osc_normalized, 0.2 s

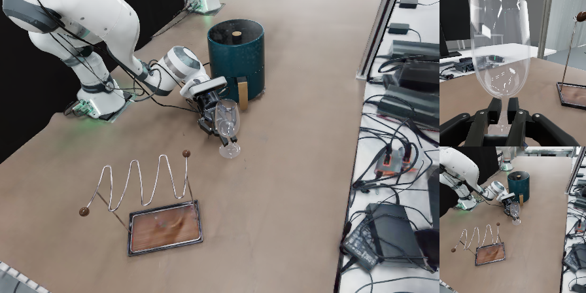R 617 -90 99, 72 -62 -31, -65 -76 1, 10. Camera 888 -607 724, -34 57 -75, 91 41 -10

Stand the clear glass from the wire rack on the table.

[0.005, 0.010, -0.074, 0.015, -0.007, 0.010, 1.00]
